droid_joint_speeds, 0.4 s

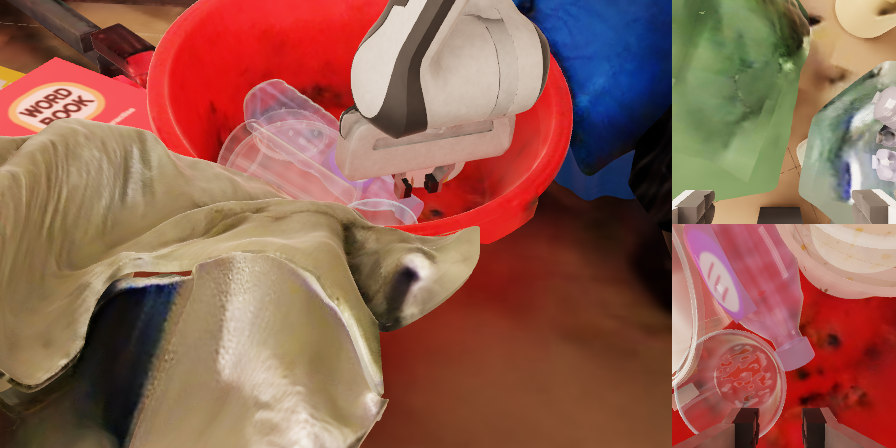R joints -32 41 3 -121 7 162 46, 483 -725 120, 4 6 -100, -62 -78 -7, 24. L joints 1 -39 1 -158 -1 121 45, 337 454 464, 4 -2 -100, 2 -100 3, 77. Camera 153 -4 781, 38 -63 -68, -85 -53 1

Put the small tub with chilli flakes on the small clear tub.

[0.00, 0.00, 0.00, -0.02, -0.01, 0.03, 0.00, 0.67, 0.00, 0.00, 0.00, 0.00, 0.00, 0.00, 0.00, 0.00]
